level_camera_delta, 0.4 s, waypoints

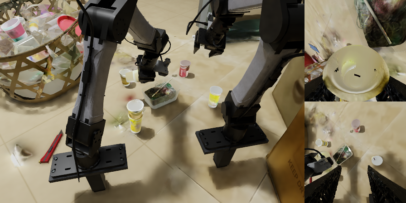R 198 402 710, -16 88 44, 97 22 -10, 62. L -45 531 735, -24 86 45, 11 48 -87, 63. Camera 679, 0 69 73, 100 0 0

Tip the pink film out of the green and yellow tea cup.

R534503490536466504511 L493509497494497536498
